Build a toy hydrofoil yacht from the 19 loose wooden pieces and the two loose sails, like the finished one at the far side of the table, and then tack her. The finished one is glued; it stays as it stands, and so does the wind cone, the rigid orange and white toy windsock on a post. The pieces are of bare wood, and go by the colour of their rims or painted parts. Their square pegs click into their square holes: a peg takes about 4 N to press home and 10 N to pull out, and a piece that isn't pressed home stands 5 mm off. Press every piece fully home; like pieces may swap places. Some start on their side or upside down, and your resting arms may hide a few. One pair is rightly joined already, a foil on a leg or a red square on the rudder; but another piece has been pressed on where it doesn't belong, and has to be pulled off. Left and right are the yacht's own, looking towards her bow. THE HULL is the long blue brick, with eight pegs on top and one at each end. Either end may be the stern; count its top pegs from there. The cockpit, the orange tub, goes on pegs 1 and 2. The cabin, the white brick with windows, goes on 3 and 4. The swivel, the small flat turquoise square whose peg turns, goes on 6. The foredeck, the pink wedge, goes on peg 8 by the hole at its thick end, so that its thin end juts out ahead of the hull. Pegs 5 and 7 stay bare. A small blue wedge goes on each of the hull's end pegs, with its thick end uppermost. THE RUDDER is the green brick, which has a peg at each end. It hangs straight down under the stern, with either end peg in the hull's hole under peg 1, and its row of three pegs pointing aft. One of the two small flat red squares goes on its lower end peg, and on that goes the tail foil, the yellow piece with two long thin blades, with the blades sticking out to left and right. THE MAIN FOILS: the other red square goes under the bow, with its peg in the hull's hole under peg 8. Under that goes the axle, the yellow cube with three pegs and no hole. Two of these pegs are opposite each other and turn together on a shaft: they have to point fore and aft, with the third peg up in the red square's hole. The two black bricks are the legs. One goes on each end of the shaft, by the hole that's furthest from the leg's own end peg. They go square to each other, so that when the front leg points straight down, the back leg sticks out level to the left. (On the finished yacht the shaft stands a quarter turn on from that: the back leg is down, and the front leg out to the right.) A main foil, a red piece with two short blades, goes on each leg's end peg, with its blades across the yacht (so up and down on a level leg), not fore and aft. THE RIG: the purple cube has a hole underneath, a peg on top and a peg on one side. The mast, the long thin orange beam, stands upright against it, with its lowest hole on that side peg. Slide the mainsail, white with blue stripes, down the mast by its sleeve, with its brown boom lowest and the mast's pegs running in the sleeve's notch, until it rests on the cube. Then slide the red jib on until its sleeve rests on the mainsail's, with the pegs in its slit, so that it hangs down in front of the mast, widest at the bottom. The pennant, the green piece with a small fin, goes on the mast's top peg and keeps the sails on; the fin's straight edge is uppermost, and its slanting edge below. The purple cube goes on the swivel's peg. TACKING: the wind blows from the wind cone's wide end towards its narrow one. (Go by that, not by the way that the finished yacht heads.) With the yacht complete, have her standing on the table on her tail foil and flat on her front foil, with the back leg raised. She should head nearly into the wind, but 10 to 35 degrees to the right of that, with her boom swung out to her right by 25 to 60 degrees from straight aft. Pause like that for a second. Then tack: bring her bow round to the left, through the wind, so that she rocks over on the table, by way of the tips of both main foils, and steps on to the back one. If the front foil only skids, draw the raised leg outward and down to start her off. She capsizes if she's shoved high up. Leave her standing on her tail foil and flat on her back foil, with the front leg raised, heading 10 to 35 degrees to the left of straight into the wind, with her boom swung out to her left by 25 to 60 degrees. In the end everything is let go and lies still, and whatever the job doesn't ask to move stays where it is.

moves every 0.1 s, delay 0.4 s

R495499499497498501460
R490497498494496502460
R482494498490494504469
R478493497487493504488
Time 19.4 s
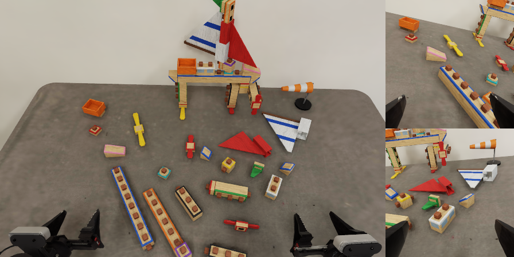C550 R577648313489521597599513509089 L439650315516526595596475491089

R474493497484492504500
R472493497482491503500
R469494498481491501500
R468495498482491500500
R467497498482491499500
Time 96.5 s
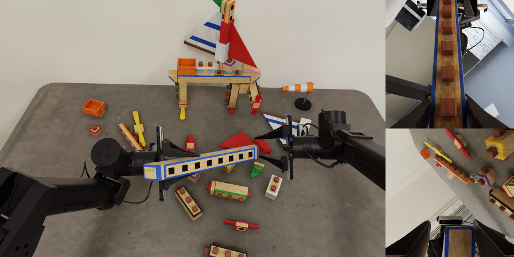C550 R549639355412538528512576436044 L511621332599490495496428569031

R532508488503511475500 L522502507494492514490
R534508486503511475500 L519503503495493515490
R536508486502511475500 L515504497496494516490
R537507485502511475500 L512503494497495516490
R538506483501511475500 L508503489497497517490
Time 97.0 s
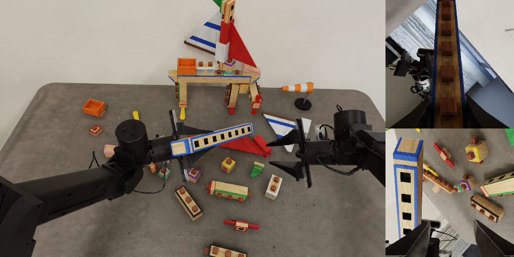C550 R555636345426558535525572435044 L521621349595507531481436574031

R540505481501511475500 L505503486498498517490
R541505479501511475500 L502502483498499517490
R541504478501511475500 L500501482499500518490
R540502479501510476500 L496499479499501518490
R539502480500510477500 L494498478499502518490
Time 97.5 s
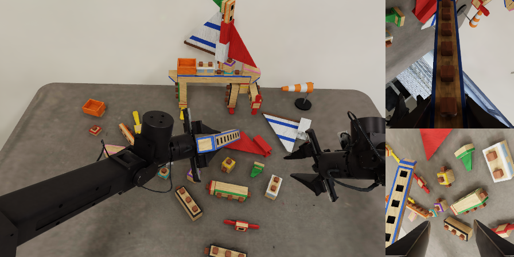C550 R567636336453576544540563433044 L523626350581537545487436576031

R536501482500509480500 L492497476499503518490
R533500483500509482500 L490497476499504518490
R530500485500508484500 L486496475500504518490
R528499487500508485500 L485496475500504518490
R521500492500506489500 L483496475500505518490
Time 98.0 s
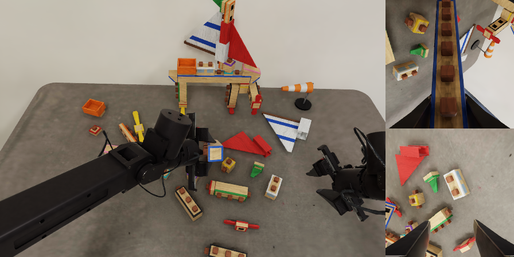C550 R579636325483586548550550429044 L517629343558565550507435576031

R516500497500505492500 L482497476499505518490
R513500500500504495500 L481500476499506518490
R512500500501503495500 L481502477500506518490
R512499500501503495500 L482506480500506518490
R511499501501503495500 L483509482500506518490
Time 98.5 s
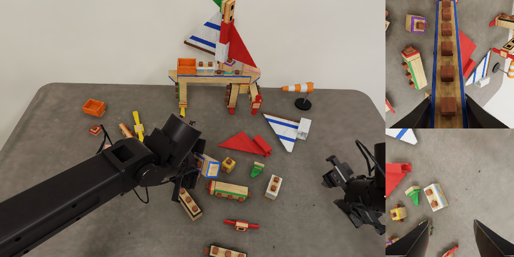C550 R584636320494588548551544426044 L507629335533580551530440574031

R509499501501503496500 L484516484500507518490
R506499501 L484522485500507519490
R503499500 L484528486500507519490
L485531488500507518490
L486533489500507517490
